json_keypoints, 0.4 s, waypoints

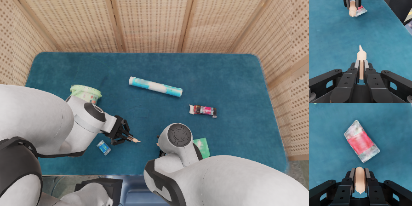R 256 -50 58, 2 7 -100, -96 29 0, 14. L 281 119 55, -19 -63 -75, -96 29 0, 6. Camera 154 1 856, 37 2 -93, 8 -100 2
{"right": {"points": [253.7, -57.4, 177.4, 272.4, -54.4, 57.8, 240.2, -44.7, 57.7]}, "left": {"points": [303.6, 195.0, 145.3, 268.4, 122.6, 55.3, 292.9, 115.2, 55.3]}}

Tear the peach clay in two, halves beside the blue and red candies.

{"right": {"points": [253.0, -57.1, 178.5, 265.2, -52.0, 58.8, 246.0, -46.3, 58.8]}, "left": {"points": [303.7, 193.9, 147.3, 271.2, 121.1, 57.1, 290.8, 115.2, 57.1]}}
